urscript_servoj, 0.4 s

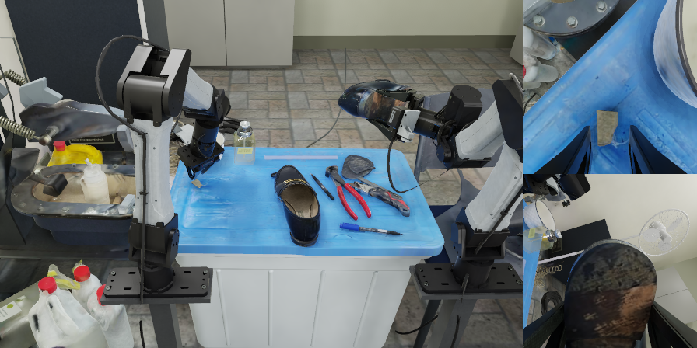R joints 1 77 22 64 -57 -67, 311 -164 241, 53 84 9, 17 -21 96, 64. L joints -15 104 63 -38 -17 -58, 354 267 36, 26 24 -94, 70 -72 1, 32. Camera -613 120 702, 82 -2 -57, -2 -100 0
servoj([0.0182, 1.3369, 0.3762, 1.1239, -0.9898, -1.1719]) # right
rq_move(88) # right
servoj([-0.2596, 1.8091, 1.0916, -0.6546, -0.3018, -1.0047]) # left
rq_move(172) # left

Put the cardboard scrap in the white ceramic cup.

rq_move(192) # right
servoj([-0.2604, 1.8624, 1.0568, -0.5966, -0.2971, -1.0066]) # left
rq_move(171) # left
